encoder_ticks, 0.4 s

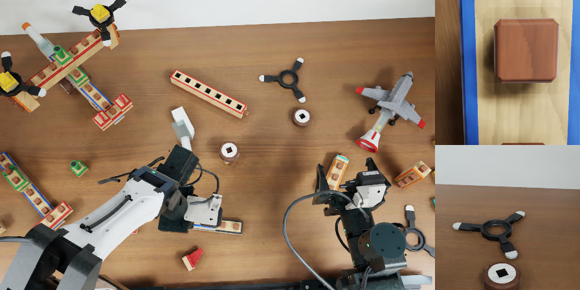R joints 3 1 0 -4 1 0, 243 -236 187, 99 6 -10, 6 -100 0, 96. L joints -31 88 42 -41 12 68, 180 96 43, -7 -21 -97, -99 16 4, 32. Camera 30 27 893, 36 -1 -93, -5 -100 -1
2088,2057,2045,2000,2055,2050,96,1691,3054,2524,1586,2183,2822,32

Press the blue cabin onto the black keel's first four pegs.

2088,2057,2045,2000,2055,2050,96,1693,3060,2491,1597,2173,2823,0
